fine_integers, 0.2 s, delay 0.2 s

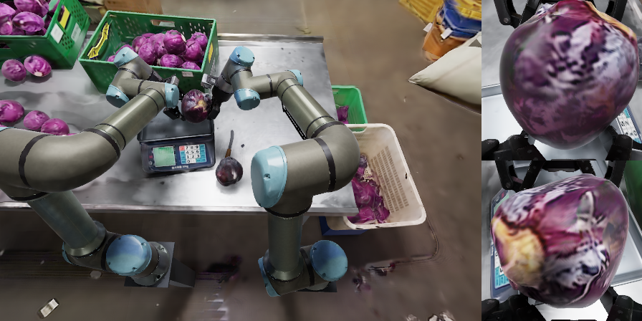R 574 102 200, 3 45 -89, 100 -7 0, 74. L 572 203 192, -4 -53 -85, -100 7 0, 74. Camera -118 -44 1032, 48 1 -87, 3 -100 0
57357,10228,20033,-20366,-18974,-4767,7391,57177,20317,19224,18359,-19634,5225,7448

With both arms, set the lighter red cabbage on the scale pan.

58419,12835,19775,-19547,-19597,-4621,7382,57634,22782,19020,19036,-19016,5494,7415
